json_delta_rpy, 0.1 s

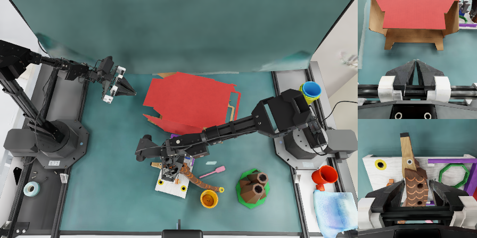R -94 23 47, 1 1 -100, 97 -25 1, 47. L 198 197 77, -23 -88 -42, -97 25 1, 0. Camera -304 -1 906, 42 1 -91, 0 -100 -1

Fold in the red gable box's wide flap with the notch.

{"right": {"position": {"x": -0.4, "y": 0.6, "z": 9.0}, "rotation": {"roll": 0.2, "pitch": 0.0, "yaw": 0.1}, "grip": 0.82}}
